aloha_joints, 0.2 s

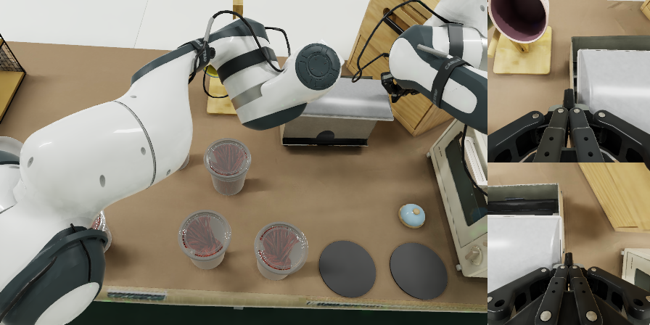R joints 20 2 -20 -112 1 125 2, 612 -363 208, 20 0 -98, 0 -100 0, 0. L joints -52 23 5 -89 33 134 -64, 608 -102 208, 60 0 -80, 2 -100 1, 0. Camera 2 6 857, 53 -1 -85, 3 -100 4
[-0.905, 0.409, 0.081, -1.546, 0.568, 2.346, -1.120, 0.00, 0.351, 0.032, -0.340, -1.957, 0.011, 2.174, 0.029, 0.00]

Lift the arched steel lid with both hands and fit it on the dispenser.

[-0.877, 0.519, 0.055, -1.382, 0.501, 2.317, -1.051, 0.00, 0.362, 0.156, -0.325, -1.805, 0.098, 2.115, -0.006, 0.00]
